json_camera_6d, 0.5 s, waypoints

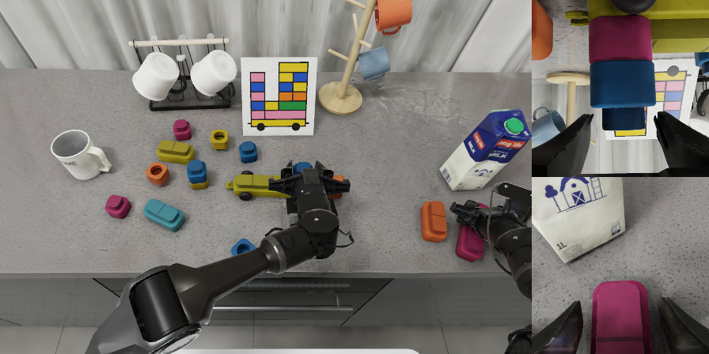R 477 83 740, 29 -17 94, 89 42 -20, 63. L 82 -21 726, 0 -51 86, -100 -2 -1, 45. Camera 697, 1 -55 -84
{"right": {"position": [0.477, 0.083, 0.740], "rotation": [0.360, -0.892, -0.275, 0.886, 0.419, -0.198], "gripper": 0.063}, "left": {"position": [0.082, -0.021, 0.726], "rotation": [-0.019, 0.859, 0.512, -1.000, -0.017, -0.009], "gripper": 0.045}}

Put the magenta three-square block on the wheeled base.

{"right": {"position": [0.474, 0.086, 0.753], "rotation": [0.362, -0.894, -0.263, 0.888, 0.417, -0.196], "gripper": 0.064}, "left": {"position": [0.035, -0.033, 0.684], "rotation": [0.299, 0.862, 0.410, -0.954, 0.256, 0.157], "gripper": 0.060}}
